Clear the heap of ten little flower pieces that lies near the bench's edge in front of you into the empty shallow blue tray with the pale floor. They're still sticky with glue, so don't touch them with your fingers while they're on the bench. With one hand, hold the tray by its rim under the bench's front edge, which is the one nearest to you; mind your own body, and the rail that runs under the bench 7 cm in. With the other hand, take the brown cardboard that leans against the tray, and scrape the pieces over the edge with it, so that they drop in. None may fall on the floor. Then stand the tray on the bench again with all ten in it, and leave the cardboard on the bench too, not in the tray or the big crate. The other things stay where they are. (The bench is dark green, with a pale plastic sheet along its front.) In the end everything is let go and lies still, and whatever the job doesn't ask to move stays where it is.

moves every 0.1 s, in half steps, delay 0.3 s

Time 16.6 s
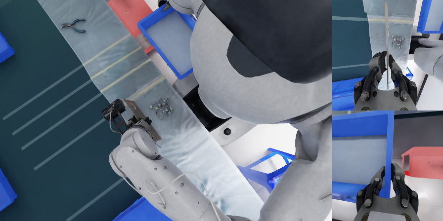C581 R492725409451571449437512577016e558620401 L475679269493591542578479559003e539607195

R482572481 L498526506e499524504
R473568475 L500526507e499524504
R468560469e465540503 L499524509
R463554462e465532503 L499524509
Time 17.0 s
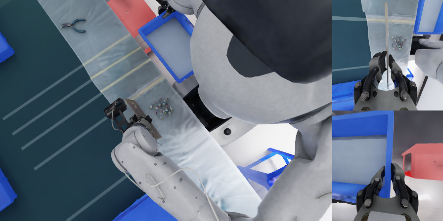C581 R490740408451571449437512577016e550630403 L475685271493591541578479559003e538610196

R461548458 L501526506
R461536450 L501526506
R459524442 L499524504
R459516435 L501524506
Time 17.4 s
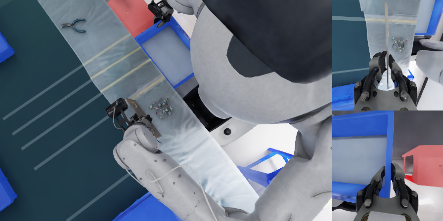C581 R484750403451571449437512577016e545637403 L475689272493591542578479559003e538613197

R471508431 L501524506
R480504425e513502492 L499524504
R488500423e514500493 L499522504
R508500422 L501520503
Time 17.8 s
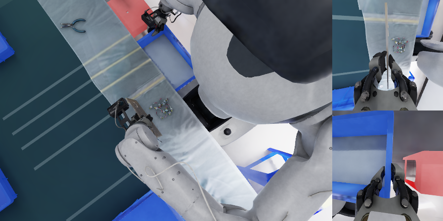C581 R475755391451571449437512577016e544642401 L475693273493591542578479559003e537616198

R525502425 L501520503
R534502426 L501520503
R542502432 L501518503
R548502434 L501516503e503518502
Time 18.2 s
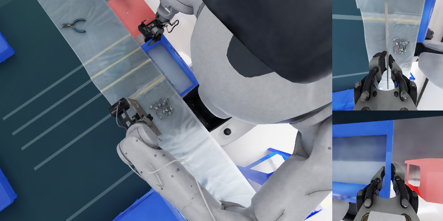C581 R474755376451571449437512577016e548643398 L475697274493591542578479559003e537618199

R553504437 L500516500e503516502
R553502437 L499512502
R553500437 L497510501
R551500440 L500510500
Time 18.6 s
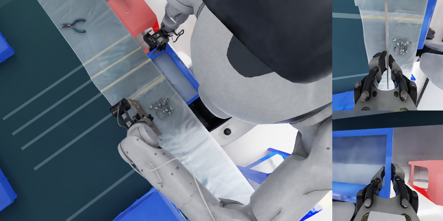C581 R481755364451571449437511577016e554642394 L475700274494591541578479559003e537620200

R536502459 L502508501
R529502466 L500504500
R525502469 L500504500
R529502466
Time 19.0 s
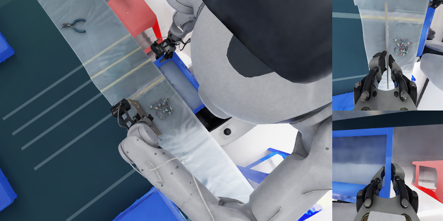C581 R489755354451570449437512577016e559640390 L475702274493591542578479559003e537621200

R525502473
R520500480
R516500482
R515500484
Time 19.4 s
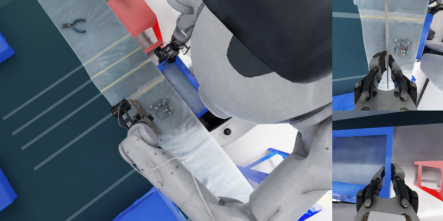C581 R493755349451571449437512577016e562640388 L475702274493591542578479559003e537621200

R514502485
R513502487 L500502500
R513502487
R513500484
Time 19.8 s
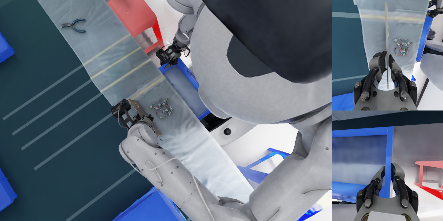C581 R494755347451571449437512577016e563640387 L475702274493591542578479559003e537621200

R510500488
R509500494
R508502495
R508502495
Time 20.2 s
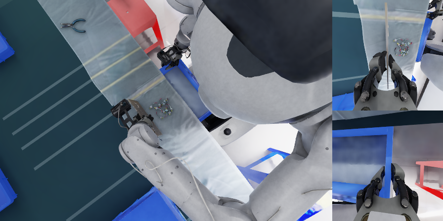C581 R495755345451571449437512577016e563640386 L475702274493591542578479559003e537621200

R506502494
R505502496
R504500498
hold
hold
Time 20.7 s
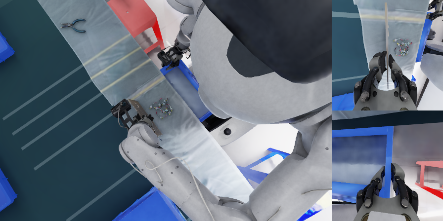C581 R496755345451571449437512577016e564639386 L475702274493591542578479559003e537621200

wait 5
L500504500
L500508500
L500510500
L500510500
L500510500
L500510500
L500500500
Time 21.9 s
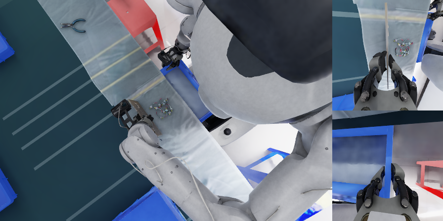C581 R496755345451571449437513577016e564639386 L475704274493591542578479559003e537622200

L500500500
hold
hold
L513498509
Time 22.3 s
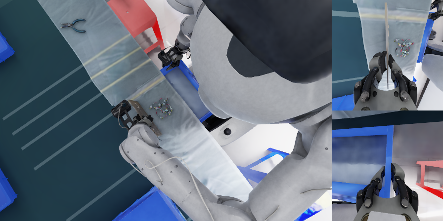C581 R496755345451571449437513577016e564639386 L474704274493591542578479559003e537622200

L526498519
L543498533
L552500537
L559500541
L561500542
L561498545e517526497
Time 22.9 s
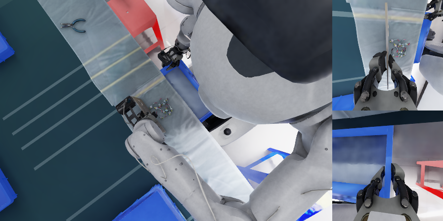C581 R496755345451571449437513577016e564639386 L481704279493591541577479560003e538623200

L563498546e517530499
L565500547
L561500545
L556500539
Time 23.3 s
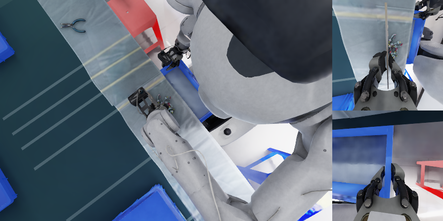C581 R496755345451571449437513577016e564639386 L490704286492591541577480560003e540626199

L554500538
L539500525
L532500521e507518504
L527500520e506520506
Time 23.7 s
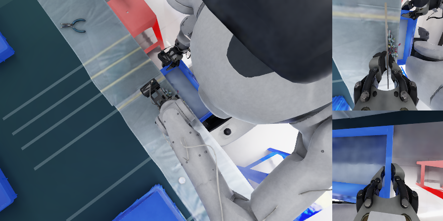C581 R496755345451571449437513577016e564639386 L501704294492591541577479560003e542629200

L532500524
L523500515
L520500510
L517500511
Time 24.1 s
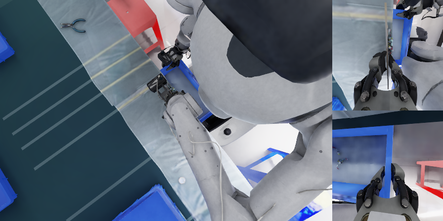C581 R496755345451571449437513577016e564639386 L507704299493591542577479560003e542632201

L518500512
L517500511
L515500510
L513498509
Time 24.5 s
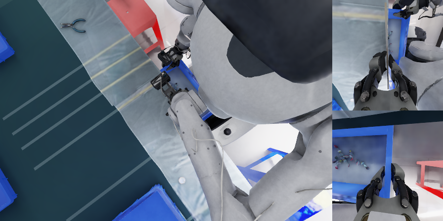C581 R496755345451571449437513577016e564639386 L510704301493591542578479560003e542633201

L512498508
L507498504
L504500501
hold
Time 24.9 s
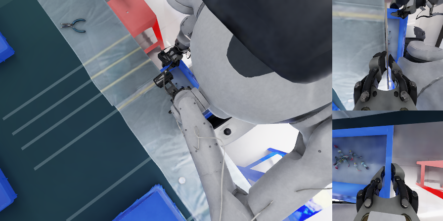C581 R496755345451571449437513577016e564639386 L512704302493591542578479559003e542634202

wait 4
R483500522 L495492492498500503498
R465500546 L492484483497500505498
R450502565 L486476477496500507498
R449502567 L481474474495500508498
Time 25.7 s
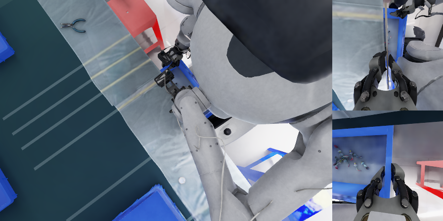C581 R496755345452571448437513577016e563639386 L513704302493591542578479559003e542634202

R451500561 L482474476495500508498
R450500563 L480478472493500510498
R450500563 L478478471492500512498
R450500563 L478480469492500512498
